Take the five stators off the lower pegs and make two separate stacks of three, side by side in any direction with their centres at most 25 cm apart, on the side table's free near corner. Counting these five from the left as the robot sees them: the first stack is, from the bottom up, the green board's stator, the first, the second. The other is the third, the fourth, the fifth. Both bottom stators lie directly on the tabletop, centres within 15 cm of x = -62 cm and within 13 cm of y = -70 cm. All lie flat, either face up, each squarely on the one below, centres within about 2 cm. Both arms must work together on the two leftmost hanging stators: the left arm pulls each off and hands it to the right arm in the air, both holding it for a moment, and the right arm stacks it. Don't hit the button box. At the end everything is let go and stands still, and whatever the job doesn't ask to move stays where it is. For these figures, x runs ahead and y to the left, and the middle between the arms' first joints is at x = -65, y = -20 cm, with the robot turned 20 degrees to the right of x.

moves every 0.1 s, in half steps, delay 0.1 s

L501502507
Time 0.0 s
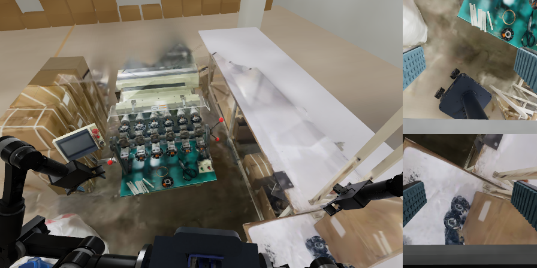C547 R630696336505595531579477557086 L384697355502595532581480555086

L501512524500498503500
L503522549499498506500
L506534575499500508500
L508550596500500510500
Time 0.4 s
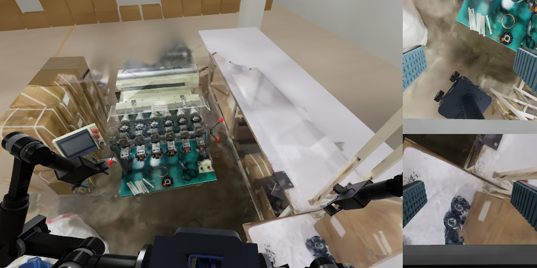C547 R630696336505595531579477557086 L385702369498595532582482555085

L510566612503502513500
L515586621502504516500
L522606628501508517500
L532628628502514519500
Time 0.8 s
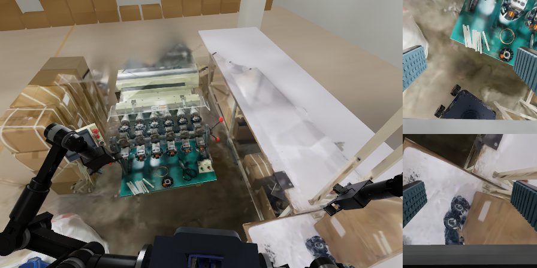C547 R630696336505595531579477557086 L389721396489593535586491551085

L542648620502518519500
L555666607502524516500
L568684589501528514500
L581690563500530510500
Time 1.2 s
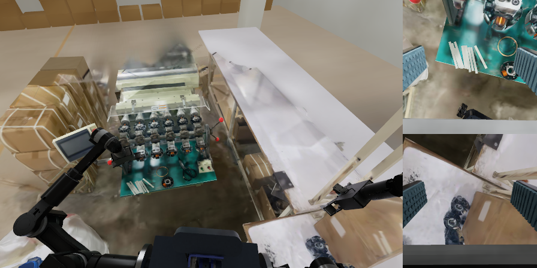C547 R630696336505595531579477557086 L399752418485591540593499537085

L595694539499534508500
L602690516499534506500
L608682491498534501500
L604662473497530500500
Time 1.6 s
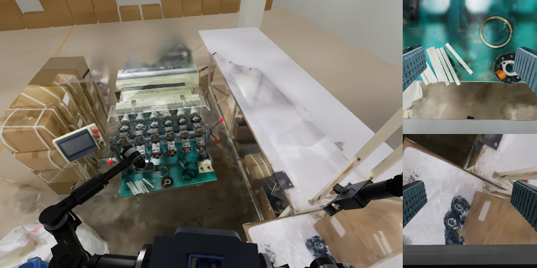C547 R630696336505595531579477557086 L420791424492590543599503512085

L597638464498526497500
L582612458499522496500
L563580463499516496500
L537546476498510497500
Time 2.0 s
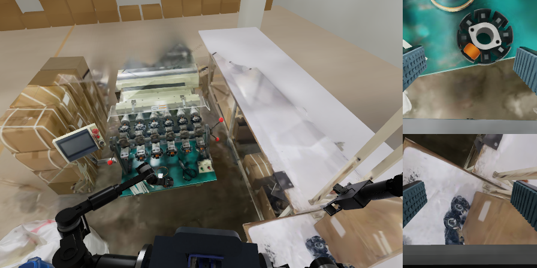C547 R630696336505595531579477557086 L438816416501590543600500496085

L513518487
L502504493
L499502496
L499502496
L501502494
L501502494
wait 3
L502508503500494500500
L505514506501490502500
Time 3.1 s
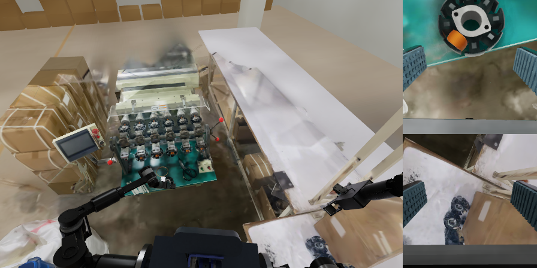C547 R630696336505595531579477557086 L440818416502590542600499496085

L508516507501490502500
L507518505498490501500
L503518508
L502518509
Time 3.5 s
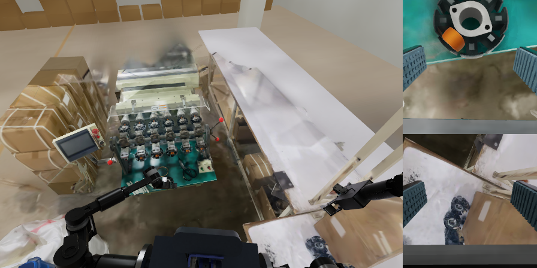C547 R630696336505595531579477557086 L440822418498591542600500503085

L501518507
L501516507
L499512506
L498510504
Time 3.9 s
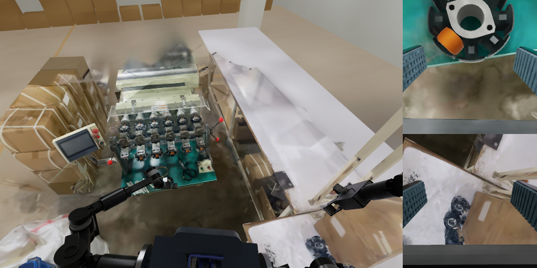C547 R630696336505595531579477557086 L440825419498591542600500503085

L500508503
L501506502
L501502502500500500490
L500500500500500500490
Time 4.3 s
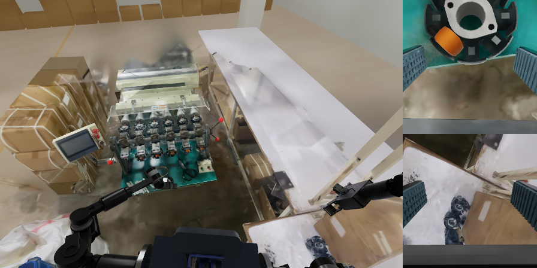C547 R630696336505595531579477557086 L440826419498591542600500503079

L500498500500500500481
L500498500500500500490
L500498500500500500479
L500498500500500500483
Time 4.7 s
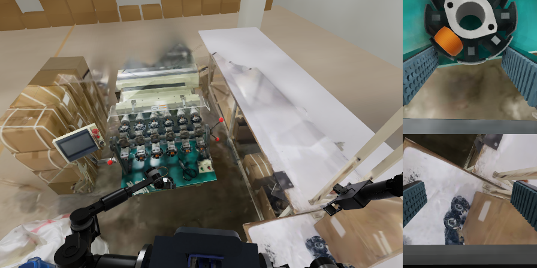C547 R630696336505595531579477557086 L440826419498591542600501503066

L500498500500500500460
L500498500500500500460
L500486497500500500460
L499474493
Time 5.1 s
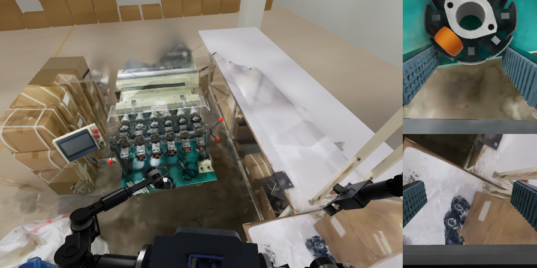C547 R630696336505595531579477557086 L440826419498591542600501503066

L500460487
L500450484
L500456490
L499468493
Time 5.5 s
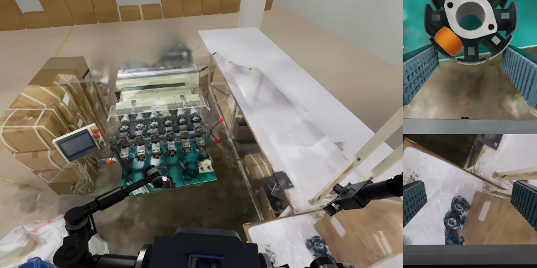C547 R630696336505595531579477557086 L440816416498591542600501503066

L499484496
L500494500
hold
hold
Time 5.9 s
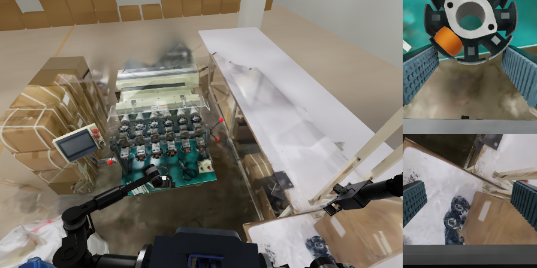C547 R630696336505595531579477557086 L442814415499591542600501502066

hold
L553478489500512497490
L681422448501542492490
L801362378500576487490
L697406407499550493490
L687398362500560497490
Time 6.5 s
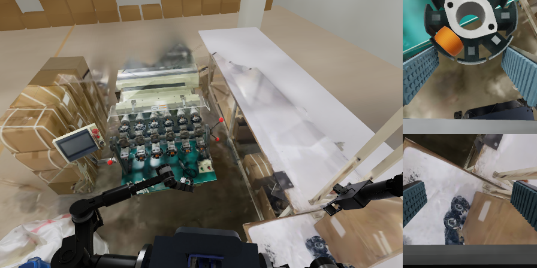C547 R630696336505595531579477557086 L488792395521590537592495461066

L725370272504592505490
L645418339504560502490
L578450364504546505490
L560458370505546506490
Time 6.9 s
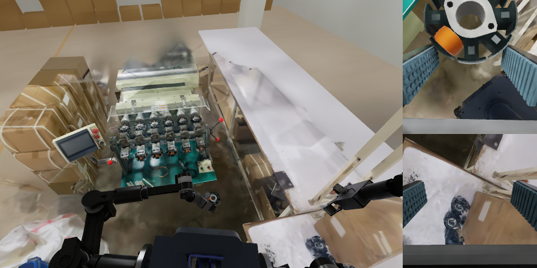C547 R630696336505595531579477557086 L515776364532590528567499426066

L532480428502524503490
L502496493
hold
hold
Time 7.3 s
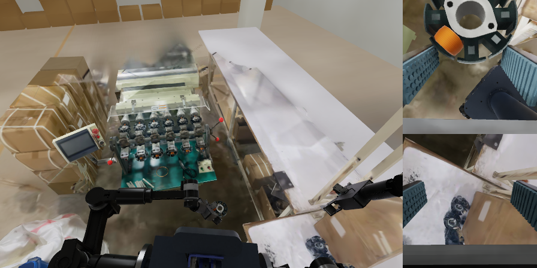C547 R630696336505595531579477557086 L519774353534591525558501419065

hold
R497502505499496498500
R487504518496488498500
R471510538492476496500
R455522556488462494500
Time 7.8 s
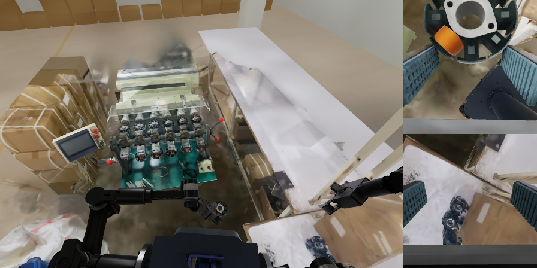C547 R627698340504596528573478565086 L519774353534591525558501419065

R437536568485452494500
R416550577483444495500
R397570582483438498500
R377590580481434502500
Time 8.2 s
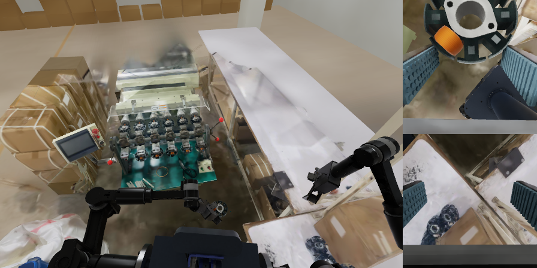C547 R610708357497598518538485591086 L519774353534591525558501419065

R360608571481432508500
R343622556482432512500
R332632536482432517500
R328636514482436519500
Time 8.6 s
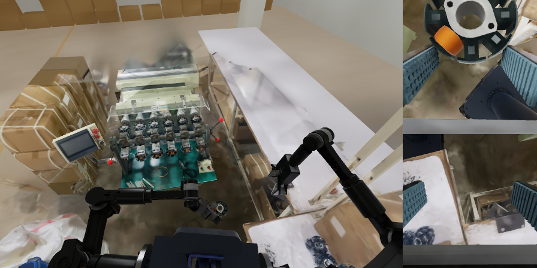C547 R577733370484599500487498599086 L519774353534591525558501419065

R331632494485444522500
R337620479486450524500
R357604468489458522500
R380582465492468519500
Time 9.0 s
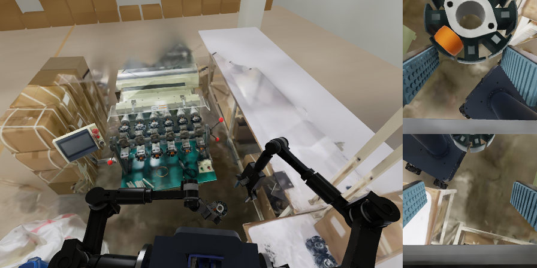C547 R544758367471594482450502587086 L519774353534591525558501419065

R411558468494478515500
R447532478497488510500
R480512491498496504500
R496502498
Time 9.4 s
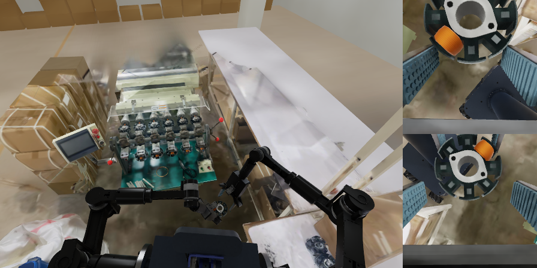C547 R531766363466591476441500581086 L519774353534591525558501419065

hold
hold
hold
L500488503
L499476506
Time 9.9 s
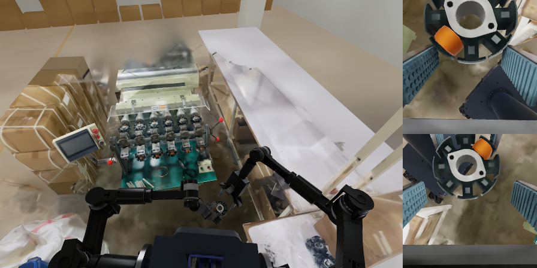C547 R531766363466591476441500581086 L519772353534591525558500419065

L499472506
L501472504
L501478502
L500484500
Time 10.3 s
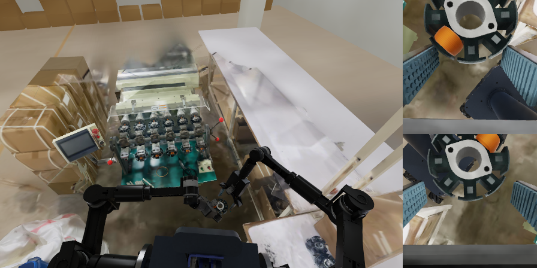C547 R531766363466591476441500581086 L519767354534591525558501419065

L500494500
hold
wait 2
R500500500500500500460
R500500500500500500460
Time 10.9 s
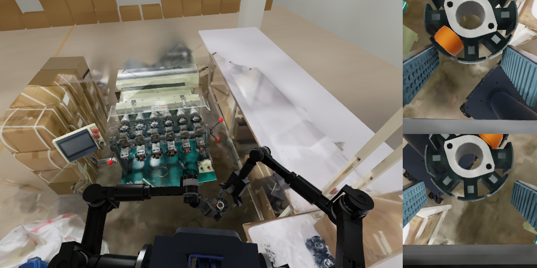C547 R531766363466591476441500581072 L519766354534591525558501419065

R500500500500500500460
R500500500500500500460
R500500500500500500460
R500500500500500500460
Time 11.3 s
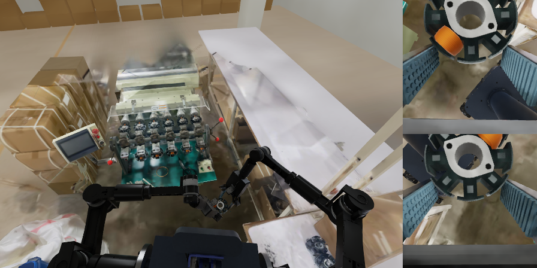C547 R531766363466591476441500581069 L519766354534591525558501419065

L500498500500500500520
L500498500500500500520
L500500500500500500519
L500500500500500500509
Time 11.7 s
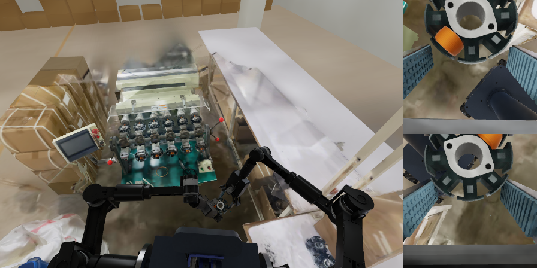C547 R531766363466591476441500581069 L519766354534591525558501419082

L491484495
L483470488
L476458483
L472450481
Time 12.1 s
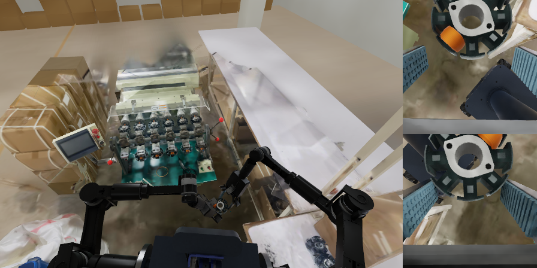C547 R531766363466591476441500581069 L516759351534591525558500419083

L476458486
L481468489
L489484493
L497496500
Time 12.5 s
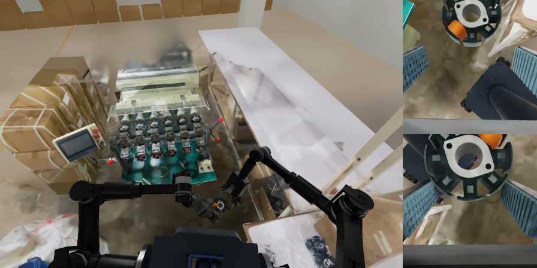C547 R531766363466591476441500581069 L513753350534590525558501419083

hold
hold
R509504498
R531518494500494500490
R558534487503490500490
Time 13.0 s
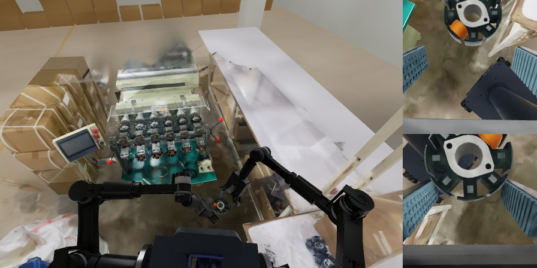C547 R535769362467591475439499579069 L513753350534590525558501419083

R585550476503488500490
R607560464503486500490
R621568447502484499490
R632572428500480500490
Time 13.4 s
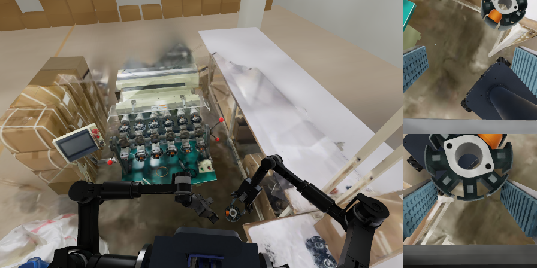C547 R555780354470592474430497571069 L513753350534590525558501419083

R634570411499478498490
R630564400499478498490
R621556389499478498490
R611548386498480497490
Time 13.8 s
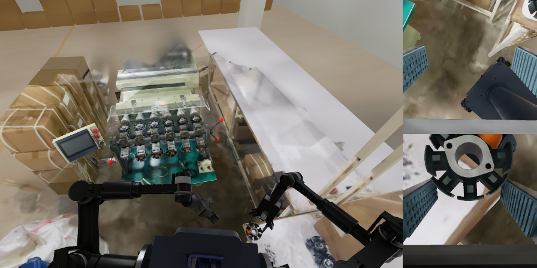C547 R582794333476592469418497557068 L513753350534590525558501419083

R597536390496480498490
R577526398496482498490
R560518414496484498490
R542510434497488500490
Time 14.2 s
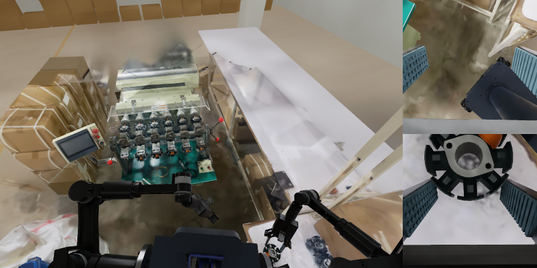C547 R599800312482591463410499543068 L513753350534590525558501419083

R524504460
R510502487
hold
hold
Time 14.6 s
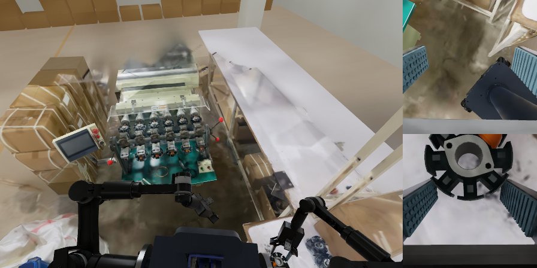C547 R602800307483591462409500541068 L513753350534590525558501419083

hold
hold
L504500499499498498500
L512500498495496494500
L521498501493496488500
